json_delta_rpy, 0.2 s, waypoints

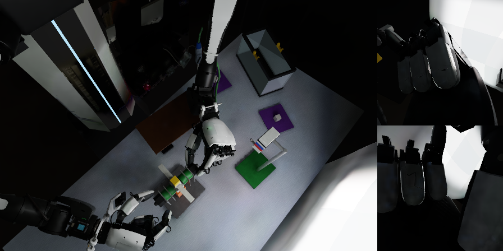R 462 -91 177, -3 100 6, -98 -4 17, 51, tips 39 106 69, 40 30 76, 23 74 8, 39 72 -5, 53 72 -17. L 450 51 173, 8 -99 -7, 89 4 46, 26, tips 30 -98 71, 31 -45 74, 19 -74 9, 32 -73 -5, 47 -73 -20. Camera 541 -50 857, -27 23 -93, 65 76 0

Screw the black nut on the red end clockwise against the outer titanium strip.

{"right": {"position": {"x": -4.3, "y": 1.5, "z": -4.9}, "rotation": {"roll": 0.8, "pitch": -11.8, "yaw": 0.1}, "grip": 0.61, "thumb": {"thumb_x": 0.0, "thumb_y": -0.3, "thumb_z": 0.0}, "index": {"index_x": 0.0, "index_y": 0.5, "index_z": -0.1}}, "left": {"position": {"x": 0.2, "y": 0.2, "z": 0.0}, "rotation": {"roll": 0.0, "pitch": 0.0, "yaw": 0.1}, "grip": 0.13, "thumb": {"thumb_x": 0.2, "thumb_y": 0.0, "thumb_z": -0.1}, "index": {"index_x": 0.0, "index_y": 0.3, "index_z": 0.1}}}
